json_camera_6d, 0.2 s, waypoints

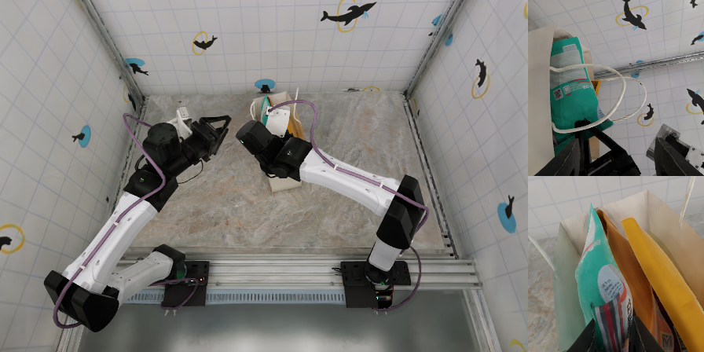R 23 -132 826, 2 -54 84, 99 14 7, 17. L -99 -129 739, 63 -60 49, 26 -44 -86, 44. Camera 943, -3 -49 -87
{"right": {"position": [0.023, -0.132, 0.826], "rotation": [0.155, -0.829, -0.537, 0.988, 0.142, 0.066], "gripper": 0.017}, "left": {"position": [-0.099, -0.129, 0.739], "rotation": [-0.730, -0.672, 0.120, 0.260, -0.436, -0.862], "gripper": 0.044}}

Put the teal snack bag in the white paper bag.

{"right": {"position": [0.023, -0.129, 0.825], "rotation": [0.155, -0.837, -0.525, 0.988, 0.140, 0.070], "gripper": 0.014}, "left": {"position": [-0.099, -0.129, 0.739], "rotation": [-0.730, -0.673, 0.120, 0.261, -0.437, -0.861], "gripper": 0.044}}
